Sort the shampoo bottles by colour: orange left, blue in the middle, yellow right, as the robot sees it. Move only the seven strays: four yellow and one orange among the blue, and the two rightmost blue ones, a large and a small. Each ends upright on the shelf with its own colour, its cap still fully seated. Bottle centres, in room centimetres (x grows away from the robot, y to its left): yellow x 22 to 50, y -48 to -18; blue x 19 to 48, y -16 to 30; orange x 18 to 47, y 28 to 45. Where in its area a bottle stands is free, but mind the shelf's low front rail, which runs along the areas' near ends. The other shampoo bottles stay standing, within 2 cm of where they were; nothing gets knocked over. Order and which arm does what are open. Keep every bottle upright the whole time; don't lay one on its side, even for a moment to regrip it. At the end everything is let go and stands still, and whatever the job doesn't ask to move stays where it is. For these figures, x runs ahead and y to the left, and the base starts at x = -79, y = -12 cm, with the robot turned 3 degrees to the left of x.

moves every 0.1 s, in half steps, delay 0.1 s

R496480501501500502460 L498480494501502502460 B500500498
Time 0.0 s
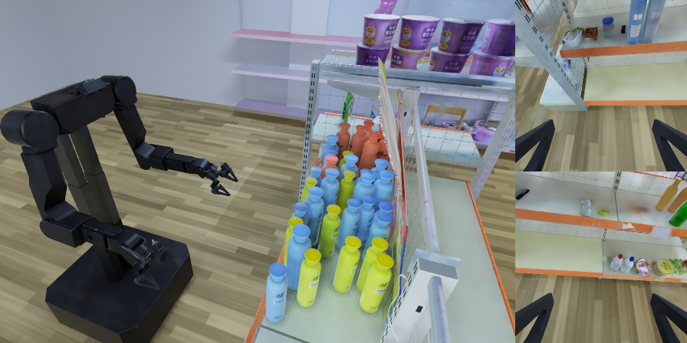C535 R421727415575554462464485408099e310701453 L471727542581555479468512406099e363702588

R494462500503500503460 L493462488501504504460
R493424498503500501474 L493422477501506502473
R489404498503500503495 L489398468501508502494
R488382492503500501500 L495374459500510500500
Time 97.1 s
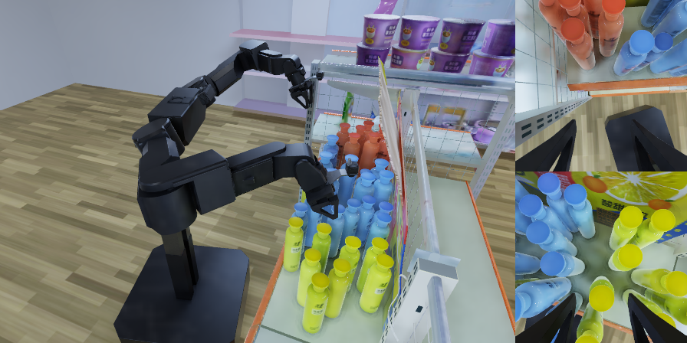C535 R547634398552585498497500400053e452588366 L553621542543588480458500409054e490580616

R496486585500488498500e534500511
R496494585500490500500
R493500584500490502500
R494498588500490500500
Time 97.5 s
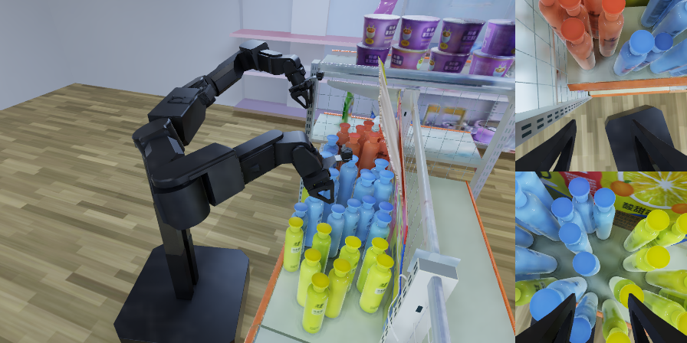C535 R547631412553585500499500400053e459587369 L553621542543588480458500409054e490580616

R491502584500490500500
R490506586500488500500
R491506582498490500500
R489508582498490502500
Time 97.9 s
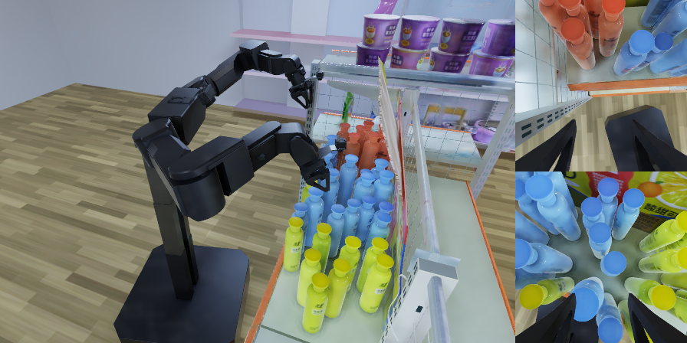C535 R547632424554584500500500400053e467586373 L553621542543588480458500409054e490580616

R489508584500490502500e552510527
R489514580500490502500e552516527
R491520580500490500500
R492510556500492500500
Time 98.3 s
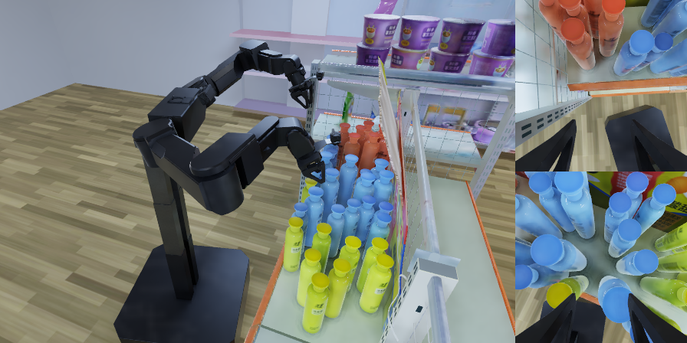C535 R546635436553585500502500400053e475587378 L553621542543588480458500409054e490580616

R489512550500490500500
R489518540
R488524548500492502500
R489514540500492502500
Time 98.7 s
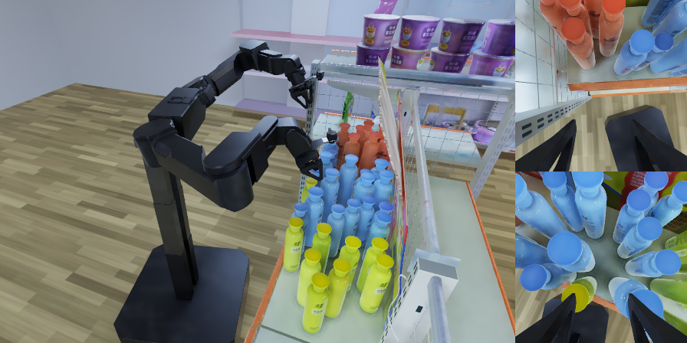C535 R546637442554584501503499400053e480589381 L553621543544588480458500409054e490580616

R490510532500494502500
R492510527
R490514532500492502500
R488514530500492502500
